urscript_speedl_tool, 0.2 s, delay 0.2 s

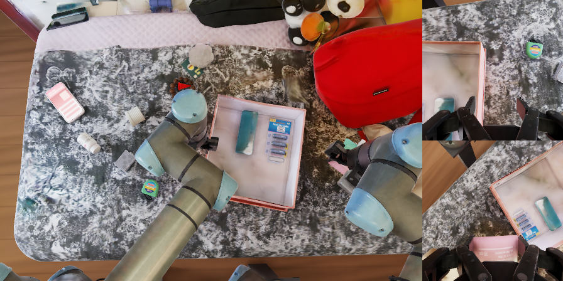R 345 782 95, 1 100 0, -74 0 67, 73. L -51 910 174, -2 99 -11, -99 0 16, 72. Camera 1097, 0 98 21, 100 0 0

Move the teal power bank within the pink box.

speedl(in_tool([0.000, 0.000, 0.000, 0.00, 0.00, 0.00]), a=5) # right
rq_move(160) # right
speedl(in_tool([0.190, 0.214, 0.229, 0.00, 0.00, 0.00]), a=5) # left
rq_move(47) # left
